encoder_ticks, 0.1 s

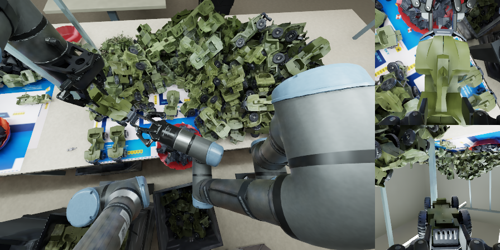R joints -4 -110 -139 68 67 181, 277 169 305, 46 89 -2, -89 46 3, 37. L joints -80 -67 -100 -105 88 -234, 324 263 385, -3 -3 -100, -90 44 2, 46. Camera 70 2 759, 37 -4 -93, -6 -100 2
1999,801,470,2817,2809,4113,37,1136,1288,911,850,3054,-618,46

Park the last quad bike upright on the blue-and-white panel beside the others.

1999,801,470,2817,2809,4112,0,1116,1284,878,885,3071,-618,46
